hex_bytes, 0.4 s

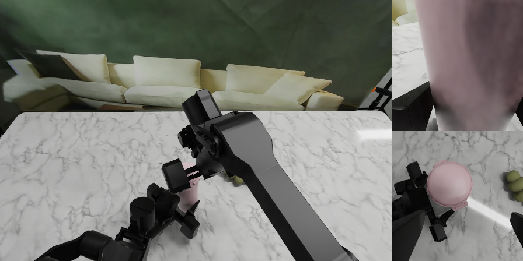R 14 467 303, -17 92 37, 91 0 42, 84. L -23 660 338, 64 26 72, 75 1 -66, 61. Camera 707, 0 73 68, 100 0 0

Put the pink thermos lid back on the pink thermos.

8058017FA8097FB7FD05999E63C8138CB7CA7BC762
